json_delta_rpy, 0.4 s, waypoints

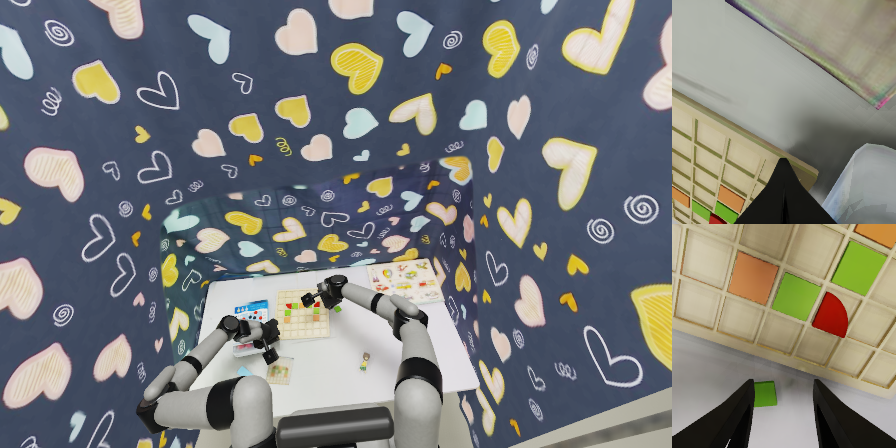R 511 -5 43, 0 6 -100, 94 34 2, 37. L 398 198 18, 15 -36 -92, -28 88 -39, 0. Camera -87 -1 1164, 67 -4 -74, -8 -100 -1

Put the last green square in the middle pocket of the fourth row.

{"right": {"position": {"x": -4.3, "y": -28.3, "z": -6.2}, "rotation": {"roll": -3.0, "pitch": 0.0, "yaw": 4.0}, "grip": 0.43}, "left": {"position": {"x": -2.9, "y": 0.7, "z": -3.0}, "rotation": {"roll": 0.3, "pitch": 0.5, "yaw": 0.0}}}
